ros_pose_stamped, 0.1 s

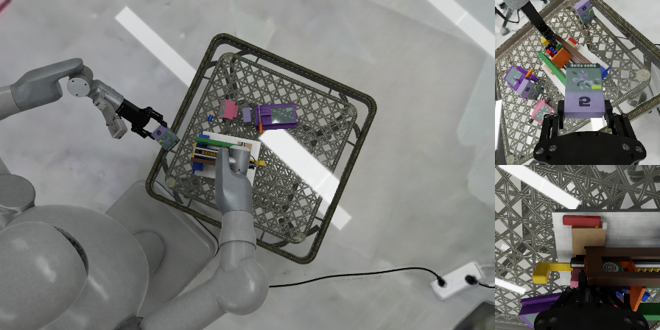R 504 -72 92, 9 5 -99, -56 83 0, 5. L 386 175 202, 20 -80 -57, -90 8 -43, 50. Camera 414 -191 1491, 7 7 -99, 71 -70 0
right_pose: {position: {x: 0.5036, y: -0.0723, z: 0.0924}, orientation: {x: -0.293, y: 0.955, z: 0.013, w: 0.049}}
right_gripper: {position: 0.0046}
left_pose: {position: {x: 0.3859, y: 0.1748, z: 0.2023}, orientation: {x: 0.525, y: -0.714, z: 0.429, w: 0.174}}
left_gripper: {position: 0.0497}

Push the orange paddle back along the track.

right_pose: {position: {x: 0.5036, y: -0.0720, z: 0.0926}, orientation: {x: -0.293, y: 0.955, z: 0.013, w: 0.050}}
right_gripper: {position: 0.0001}
left_pose: {position: {x: 0.3917, y: 0.1666, z: 0.2084}, orientation: {x: 0.466, y: -0.762, z: 0.425, w: 0.148}}
left_gripper: {position: 0.0069}
